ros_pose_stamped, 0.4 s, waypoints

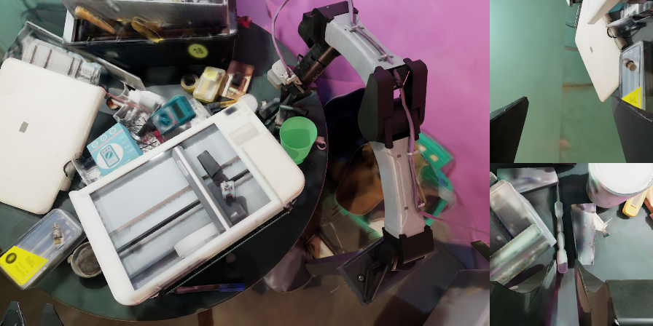R 455 -318 30, -3 70 -71, 100 8 3, 19. L 284 330 191, 80 -59 -12, -12 4 -99, 86. Camera 150 7 764, 28 -18 -94, -53 -85 1
right_pose: {position: {x: 0.4553, y: -0.3181, z: 0.0295}, orientation: {x: -0.624, y: -0.682, z: -0.269, w: 0.270}}
right_gripper: {position: 0.0187}
left_pose: {position: {x: 0.2841, y: 0.3299, z: 0.1907}, orientation: {x: -0.352, y: 0.660, z: -0.599, w: 0.286}}
left_gripper: {position: 0.0862}

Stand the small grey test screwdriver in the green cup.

right_pose: {position: {x: 0.4513, y: -0.3196, z: 0.0110}, orientation: {x: -0.629, y: -0.677, z: -0.258, w: 0.283}}
left_gripper: {position: 0.0869}
